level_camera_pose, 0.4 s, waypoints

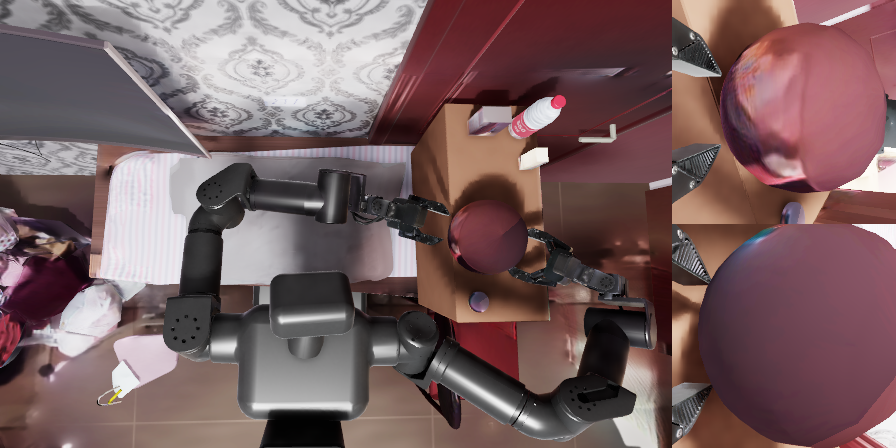R 529 1091 51, -54 75 37, 38 -17 91, 85. L 342 1091 110, 87 46 -17, -26 14 -96, 63. Camera 1607, 5 99 10, 100 -5 0
R632773263446575537538483591085 L585773277587546483474514404063

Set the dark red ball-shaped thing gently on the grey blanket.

R632772263446576537538483591084 L589771276587546484474514404062
